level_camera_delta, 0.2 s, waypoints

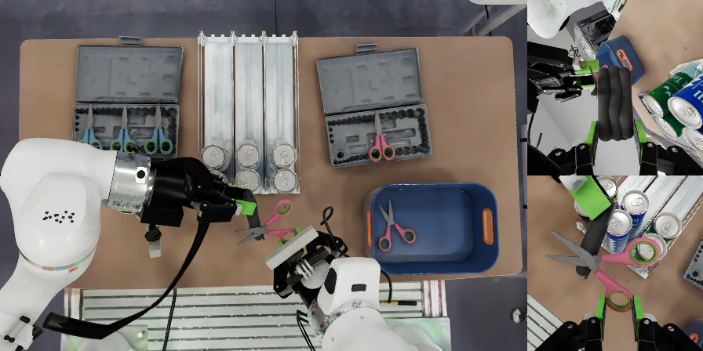R 70 647 -91, -27 86 43, 80 -5 60, 34. L -17 619 -15, 91 39 -16, -27 83 49, 43. Camera 856, 3 100 5, 100 -3 0

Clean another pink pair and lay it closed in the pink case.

R500500500500500500467 L499496495500500500459
